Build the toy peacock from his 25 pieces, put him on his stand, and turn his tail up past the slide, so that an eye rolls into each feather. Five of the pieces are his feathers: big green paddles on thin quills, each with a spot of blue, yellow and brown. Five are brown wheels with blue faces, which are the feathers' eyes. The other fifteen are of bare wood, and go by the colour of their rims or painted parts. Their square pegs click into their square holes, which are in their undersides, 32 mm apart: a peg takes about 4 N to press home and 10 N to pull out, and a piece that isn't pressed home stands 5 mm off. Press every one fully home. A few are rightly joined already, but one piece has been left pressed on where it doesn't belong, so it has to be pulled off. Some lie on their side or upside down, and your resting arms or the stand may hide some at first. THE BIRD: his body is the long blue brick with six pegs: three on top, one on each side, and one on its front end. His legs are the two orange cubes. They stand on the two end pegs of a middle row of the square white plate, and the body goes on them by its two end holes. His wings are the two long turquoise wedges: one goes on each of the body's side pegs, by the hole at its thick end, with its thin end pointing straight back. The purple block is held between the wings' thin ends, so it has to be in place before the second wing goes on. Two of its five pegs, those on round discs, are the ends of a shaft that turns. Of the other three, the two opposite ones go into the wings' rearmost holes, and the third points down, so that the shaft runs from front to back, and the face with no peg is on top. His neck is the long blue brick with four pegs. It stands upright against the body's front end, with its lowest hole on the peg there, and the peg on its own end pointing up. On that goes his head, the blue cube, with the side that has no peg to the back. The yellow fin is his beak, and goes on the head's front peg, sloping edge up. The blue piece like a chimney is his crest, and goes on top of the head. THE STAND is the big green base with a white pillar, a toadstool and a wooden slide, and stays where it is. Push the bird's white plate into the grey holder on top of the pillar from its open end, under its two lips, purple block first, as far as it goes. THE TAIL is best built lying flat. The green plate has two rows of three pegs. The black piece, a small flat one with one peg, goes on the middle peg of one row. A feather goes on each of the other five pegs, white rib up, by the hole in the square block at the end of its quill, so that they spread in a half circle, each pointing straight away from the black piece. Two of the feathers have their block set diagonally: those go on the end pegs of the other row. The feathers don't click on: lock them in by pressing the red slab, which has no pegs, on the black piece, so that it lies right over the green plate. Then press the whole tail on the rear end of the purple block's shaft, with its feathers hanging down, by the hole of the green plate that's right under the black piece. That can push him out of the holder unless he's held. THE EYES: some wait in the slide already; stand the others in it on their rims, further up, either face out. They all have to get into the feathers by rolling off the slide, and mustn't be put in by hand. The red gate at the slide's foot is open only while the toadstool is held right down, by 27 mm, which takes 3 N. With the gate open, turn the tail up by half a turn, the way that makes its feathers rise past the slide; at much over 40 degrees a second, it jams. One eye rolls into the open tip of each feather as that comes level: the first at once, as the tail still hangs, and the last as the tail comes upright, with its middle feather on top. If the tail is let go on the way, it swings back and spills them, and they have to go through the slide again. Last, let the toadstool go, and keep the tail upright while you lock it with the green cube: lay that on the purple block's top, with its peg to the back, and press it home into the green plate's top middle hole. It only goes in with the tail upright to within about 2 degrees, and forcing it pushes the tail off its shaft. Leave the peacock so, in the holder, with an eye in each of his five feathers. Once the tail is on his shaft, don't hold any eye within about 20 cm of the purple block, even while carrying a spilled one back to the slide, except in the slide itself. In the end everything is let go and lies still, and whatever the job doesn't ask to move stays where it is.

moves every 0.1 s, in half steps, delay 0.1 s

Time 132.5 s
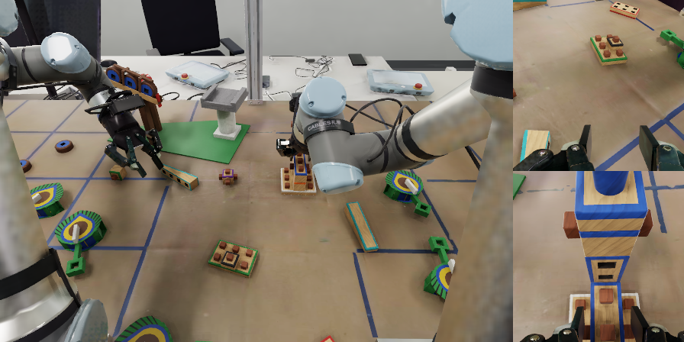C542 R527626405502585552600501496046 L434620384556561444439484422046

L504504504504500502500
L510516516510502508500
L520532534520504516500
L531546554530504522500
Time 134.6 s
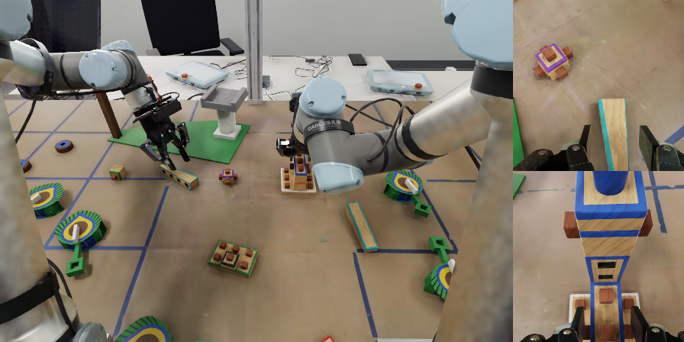C542 R527626405502585552600501496046 L446630403539587470440499420046

L518538488498498500506
L520542486
L520544486
L516534488
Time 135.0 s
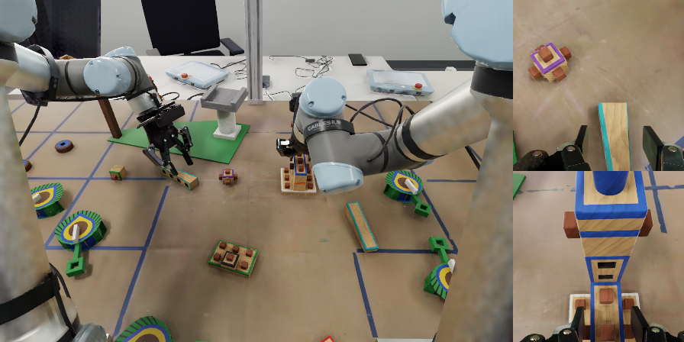C542 R527626405502585552600501496046 L448635401539587470441499420052

L516534490
L514532490
L514528492
L514528492
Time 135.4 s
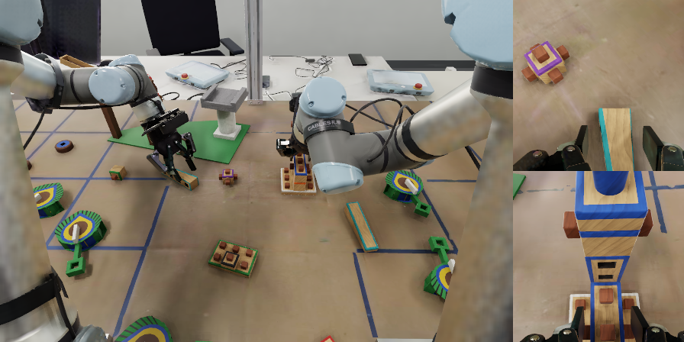C542 R527626405502585552600501496046 L450639400539587470441499419052

L514528492
L510524492
L508520494
L508518494
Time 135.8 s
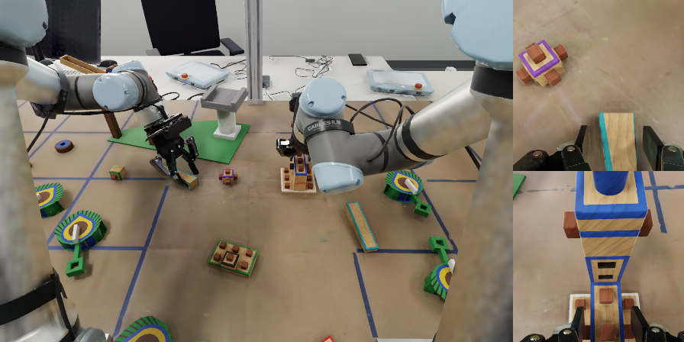C542 R527626405502585552600501496046 L451641399539587470441499419052

L506514496500500498460
L504510496500500498460
L502508498500500498460
L502504498
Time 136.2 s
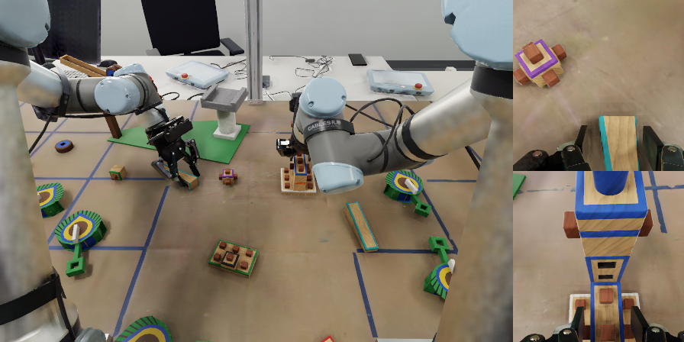C542 R527626405502585552600501496046 L451642399539587470441499419044

L500504498500500500460
L500504498500500500468
L500504498500500500468
L500504500500500500468
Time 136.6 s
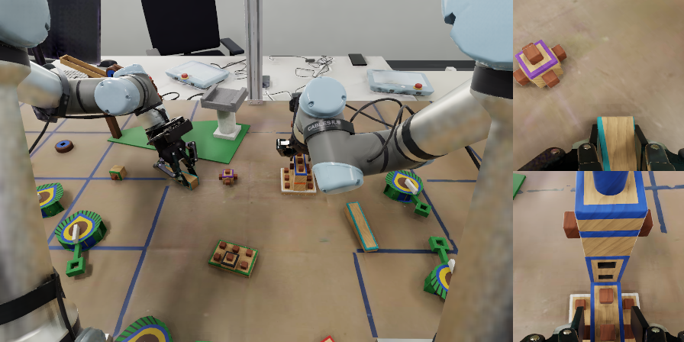C542 R527626405502585552600501496046 L451642399539587470441499419032

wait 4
L500494498
L500484500
L500476498
L500466498
L500460502
L500460502
